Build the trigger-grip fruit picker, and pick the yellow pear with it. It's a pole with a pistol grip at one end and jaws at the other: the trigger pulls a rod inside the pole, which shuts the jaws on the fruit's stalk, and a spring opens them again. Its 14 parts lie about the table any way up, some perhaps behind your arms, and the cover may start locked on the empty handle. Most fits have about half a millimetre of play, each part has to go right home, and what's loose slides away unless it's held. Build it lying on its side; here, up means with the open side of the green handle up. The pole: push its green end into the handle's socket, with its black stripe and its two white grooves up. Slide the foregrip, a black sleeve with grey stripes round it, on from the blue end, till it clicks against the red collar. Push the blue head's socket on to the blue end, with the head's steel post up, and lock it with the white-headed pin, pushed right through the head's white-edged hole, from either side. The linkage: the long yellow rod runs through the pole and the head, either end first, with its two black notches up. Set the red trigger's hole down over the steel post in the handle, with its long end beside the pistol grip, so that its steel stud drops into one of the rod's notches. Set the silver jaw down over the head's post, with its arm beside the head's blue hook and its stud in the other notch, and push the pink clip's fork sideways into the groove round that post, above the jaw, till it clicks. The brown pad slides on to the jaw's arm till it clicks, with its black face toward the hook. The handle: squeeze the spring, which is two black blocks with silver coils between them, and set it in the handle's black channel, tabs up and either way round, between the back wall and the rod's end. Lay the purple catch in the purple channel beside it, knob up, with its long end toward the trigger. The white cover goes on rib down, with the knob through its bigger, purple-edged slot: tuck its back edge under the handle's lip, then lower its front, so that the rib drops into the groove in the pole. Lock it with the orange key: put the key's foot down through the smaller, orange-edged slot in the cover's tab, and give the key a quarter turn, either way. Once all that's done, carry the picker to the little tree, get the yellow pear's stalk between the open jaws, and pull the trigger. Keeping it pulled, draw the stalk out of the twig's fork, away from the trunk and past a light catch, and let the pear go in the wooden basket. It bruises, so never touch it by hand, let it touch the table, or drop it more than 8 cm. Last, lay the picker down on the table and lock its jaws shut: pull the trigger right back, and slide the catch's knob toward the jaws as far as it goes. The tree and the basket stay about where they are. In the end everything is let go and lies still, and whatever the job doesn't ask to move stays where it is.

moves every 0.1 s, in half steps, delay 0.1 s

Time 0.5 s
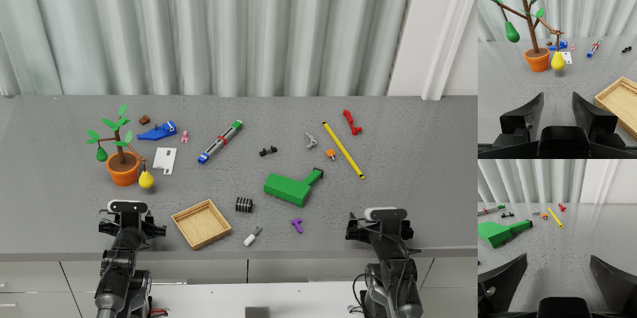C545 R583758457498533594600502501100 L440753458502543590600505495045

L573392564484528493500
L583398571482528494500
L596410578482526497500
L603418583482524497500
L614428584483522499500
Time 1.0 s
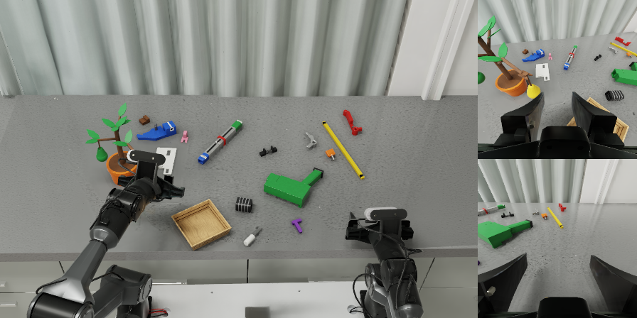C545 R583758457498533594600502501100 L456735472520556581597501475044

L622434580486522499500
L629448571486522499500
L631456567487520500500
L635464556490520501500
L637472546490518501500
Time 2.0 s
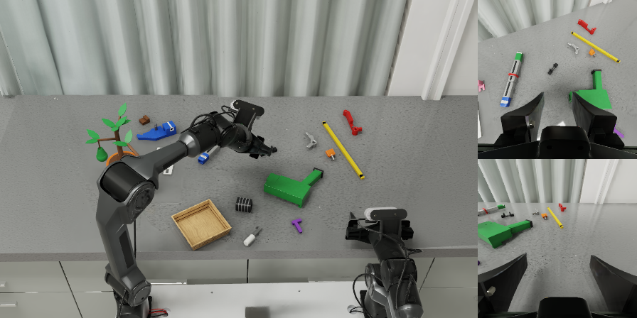C545 R583758457498533594600502501100 L513737498535577553585498447044

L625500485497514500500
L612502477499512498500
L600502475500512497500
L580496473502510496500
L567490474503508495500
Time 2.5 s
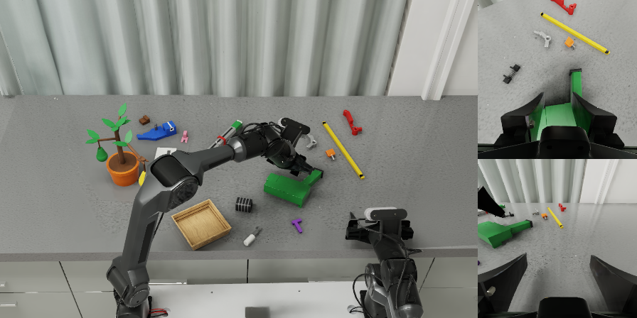C545 R583758457498533594600502501100 L538754496535583543579498439044

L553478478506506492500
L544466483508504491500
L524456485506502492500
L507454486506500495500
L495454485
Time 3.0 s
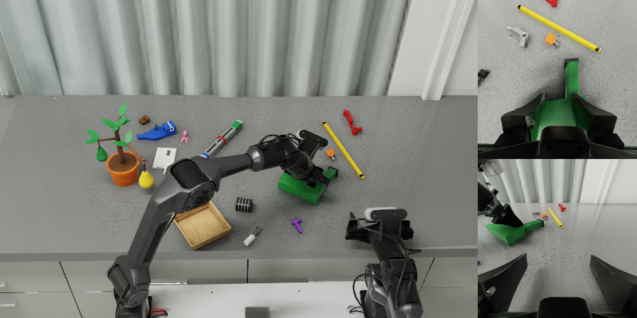C545 R583758457498533594600502501100 L549761494538583542577497436044

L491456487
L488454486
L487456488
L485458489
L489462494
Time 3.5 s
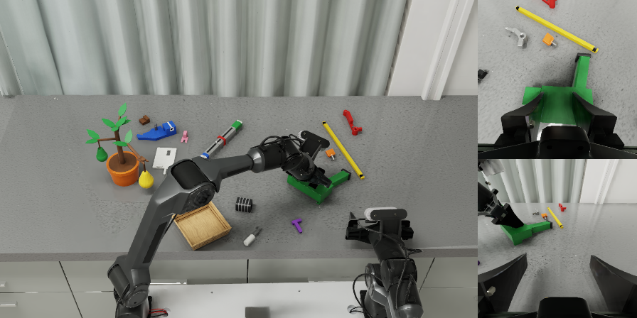C545 R583758457498533594600502501100 L549760493537583542577498436044

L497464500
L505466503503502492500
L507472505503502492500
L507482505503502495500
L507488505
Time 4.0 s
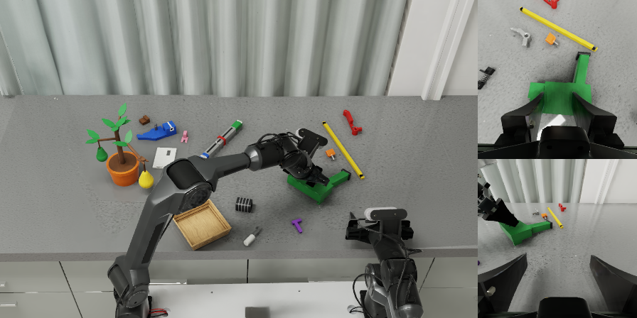C545 R583758457498533594600502501100 L547757492536583542577499436044

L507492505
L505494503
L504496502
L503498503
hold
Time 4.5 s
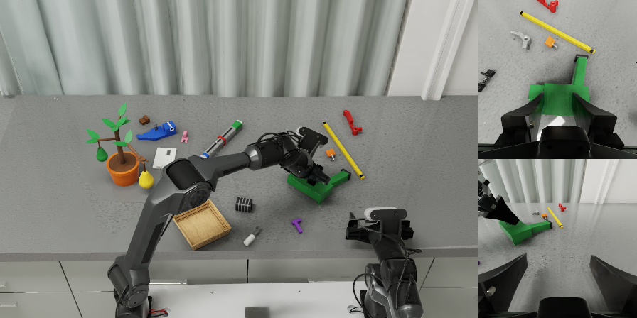C545 R583758457498533594600502501100 L548756492538582542576498436044

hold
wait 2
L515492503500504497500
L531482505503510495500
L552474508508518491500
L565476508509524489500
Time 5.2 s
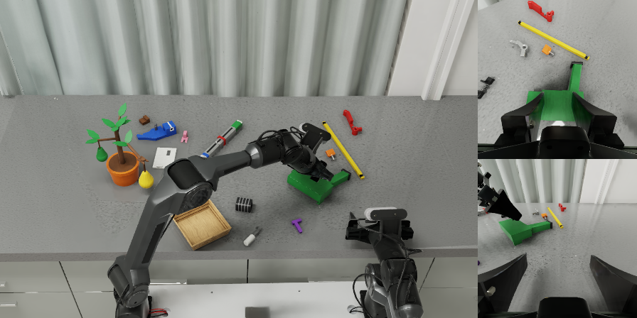C545 R583758457498533594600502501100 L552752493542580543574497433044

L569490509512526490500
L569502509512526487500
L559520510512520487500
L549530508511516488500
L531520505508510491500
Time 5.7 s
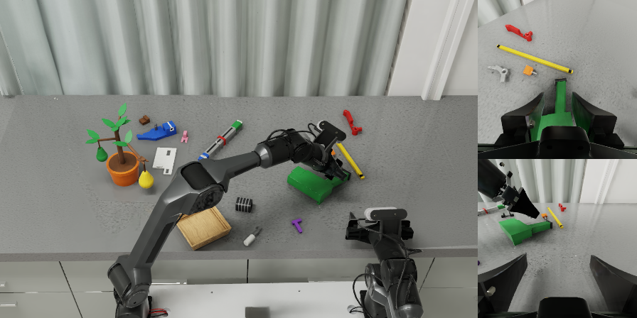C545 R583758457498533594600502501100 L564753495555573541562498421044

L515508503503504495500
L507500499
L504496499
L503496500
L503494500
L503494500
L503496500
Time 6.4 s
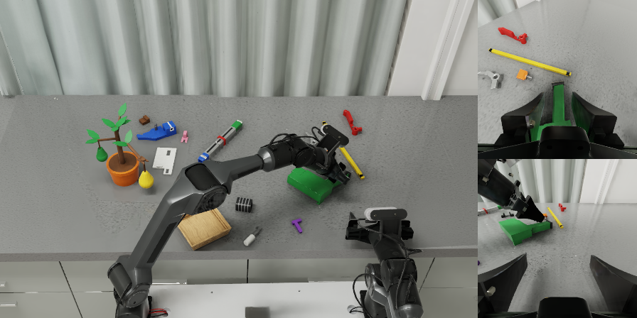C545 R583758457498533594600502501100 L567755496557571540559498419044

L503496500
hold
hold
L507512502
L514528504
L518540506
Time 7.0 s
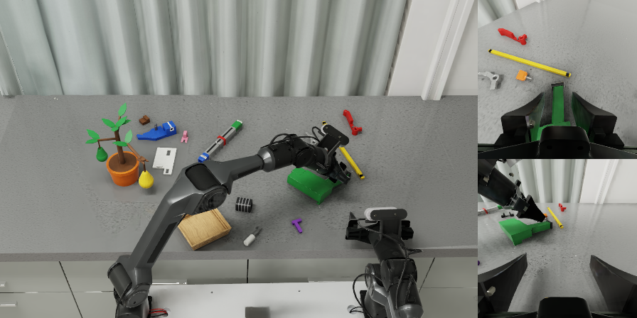C545 R583758457498533594600502501100 L568756496558571541559498419044

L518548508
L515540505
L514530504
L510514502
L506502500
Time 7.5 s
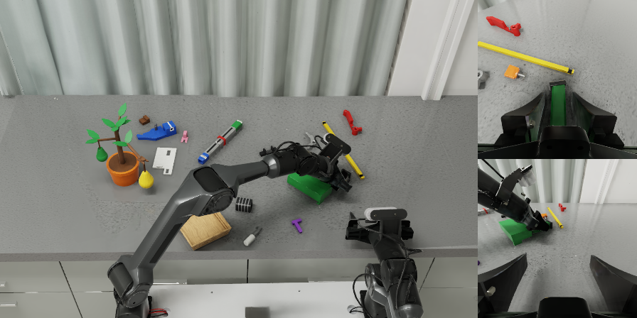C545 R583758457498533594600502501100 L570765498558571540559498419044

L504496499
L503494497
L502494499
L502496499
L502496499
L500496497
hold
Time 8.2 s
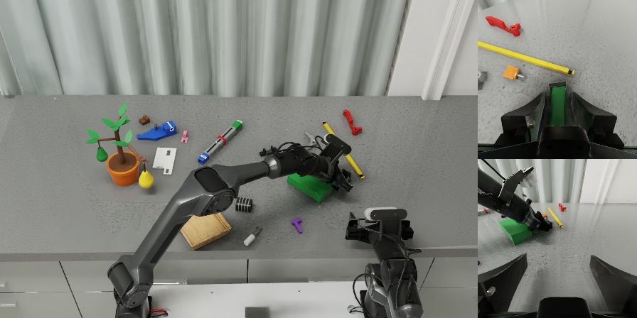C545 R583758457498533594600502501100 L571765498558571540559497420044

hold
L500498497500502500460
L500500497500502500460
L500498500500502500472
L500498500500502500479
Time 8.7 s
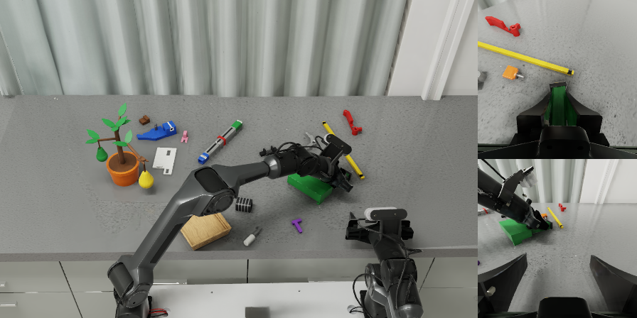C545 R583758457498533594600502501100 L571765498558571540559497420021

L500500500500502500479
L500500500500500500479
hold
hold
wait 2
R500500500500500500476 L497478503
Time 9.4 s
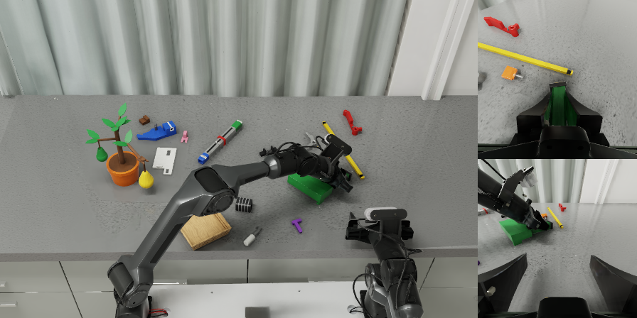C545 R583758457498533594600502501100 L571765498558571540559497419021

R500500500500500500476 L494454502499498498490
R483476504502492506488 L464436504482488494490
R468454509505484512500 L437422507467480489490
R444420514508474522500 L408422503447468482490
R428386520515468529500 L387436497435462479490
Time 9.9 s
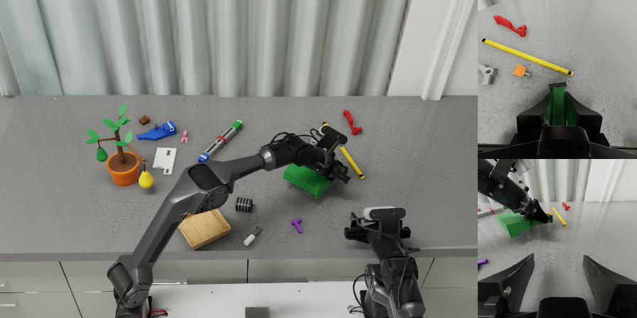C545 R580757457491535593600505507077 L566756498558573536563487424021

R409358526518462540500 L381454481425458474490
R396346526518458545500 L383466468421458473490
R385348525513456552500 L391468456420456468490
R379354522510456555500 L400470448419456464490
R375370517504460554500 L408470442421456460490
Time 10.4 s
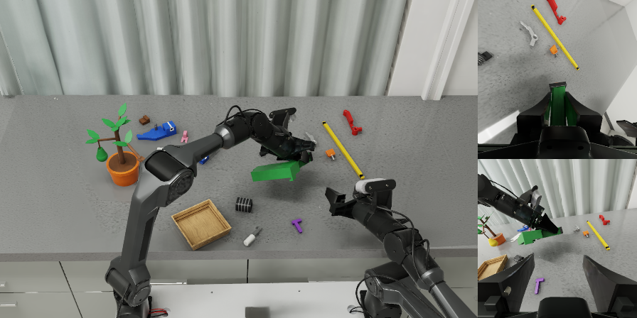C545 R560735460455524586588530537077 L540744495563575521576446462021

R374382513500462552500 L414472440419458458490
R373402506496466551500 L422474437421458454490
R372416499495470549500 L428474435420460450490
R377436489495476544500 L441480437424464449490
R381450481494480539500 L450484442427466449490
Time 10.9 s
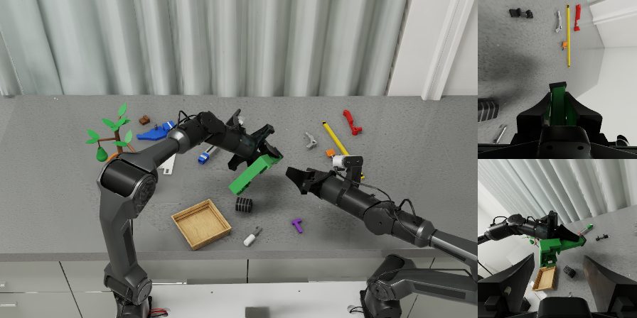C545 R532721460427512568560559554077 L520734486578560517558420515021

R394468475496486532500 L461496452436472453490
R403482473501490528500 L472506458442478455490
R421492478502494524500 L483514467453484461490
R435496482505496522500 L491516474460490466490
R449494499507498518500 L504512480469498474490
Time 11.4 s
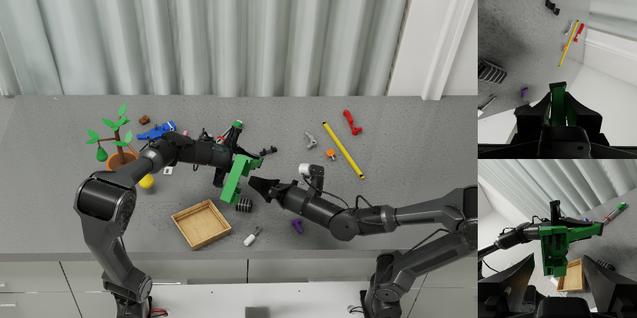C545 R511725454420507559546572552077 L509732480586544524529417548021

R457490511512498514500 L514510485475504480490
R471478509512496511500 L518508487479508484490
R483464504513496512500 L520508486480508486490
R490454501513498512500 L521510485478510487490
R492450499515498511500 L521510485478510487490
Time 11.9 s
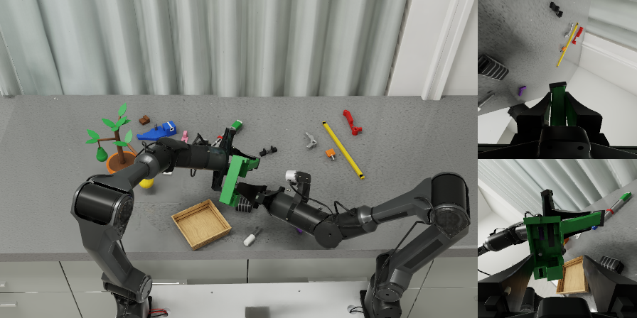C545 R506731456420508560545574551077 L508732479587541527523417551021

R493450498515498511500 L518510484481510487490
R493452498515498511500 L517506483487510490490
R496460498512498508500 L511500482491510492490
R499472498508498506500 L507498486495508497490
R502482499505500503500 L505498490497506497490
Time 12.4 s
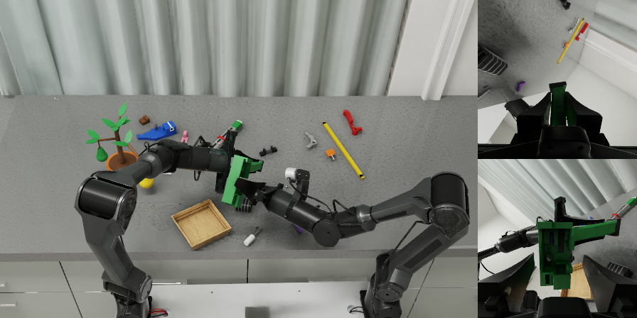C545 R504727456419502559542573554077 L510733478590539521521421557021

R503488500 L502498496
R503492500
hold
hold
hold
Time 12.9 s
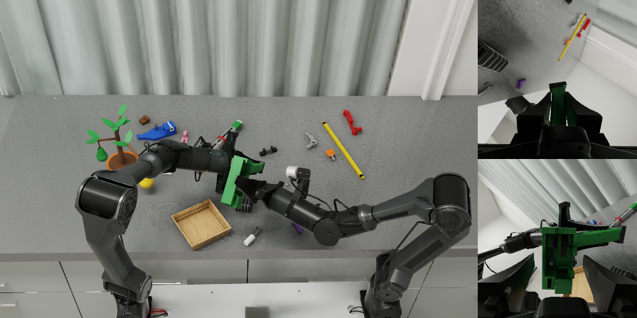C545 R505725456419500559541572556077 L510733477590538519521421558021

hold
R494500508
R489498515496500501500
R483502520
R474510519
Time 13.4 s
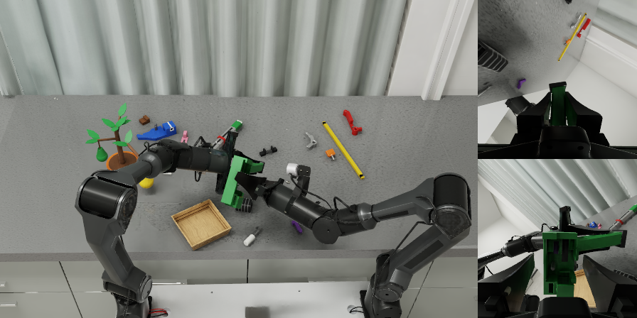C545 R504723457420498560540573556077 L510733477590538519521421558021

R472516516496496495500
R473516515496496495500
R481514508
R490512503
R494512502
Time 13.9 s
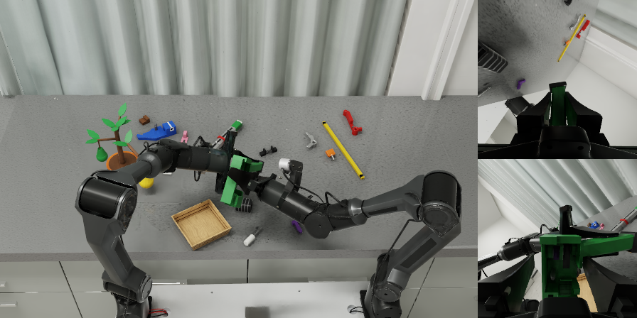C545 R500723460420498559539573555077 L510733478590538520520421558021

R497514503
R496514501
R496514501
R497510503
R498506501
hold
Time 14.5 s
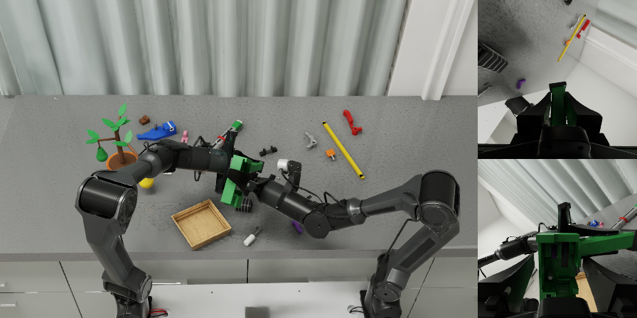C545 R500724460419500559540574555077 L510733478590538520521421558021

hold
hold
hold
R500500500500500500460
R500500500500500500460
R500500500500500500460
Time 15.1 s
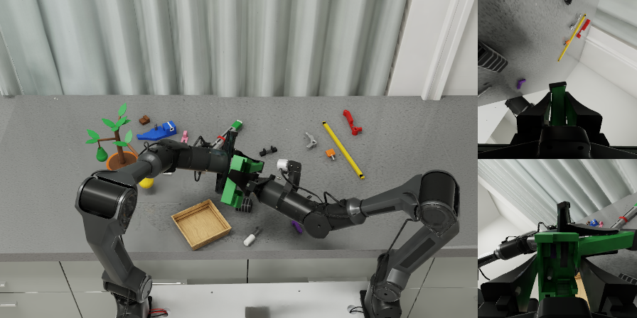C545 R500725460419500559540574555060 L510733478590538520521421558021

R500500500500500500460
R500500500500500500460
R500500500500500500460
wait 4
L500500500500500500515
L500500500500500500515
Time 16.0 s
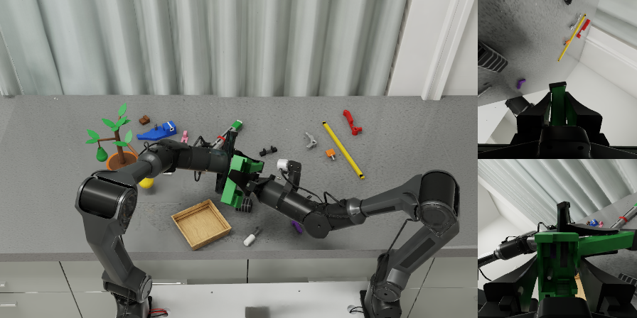C545 R500725460419501559540574554058 L510733478590538520521421558022

L500500500500500500512
R500494500
R503492500
R503492500
R503492500
R501492502
R501492502
R503494500 L488504505
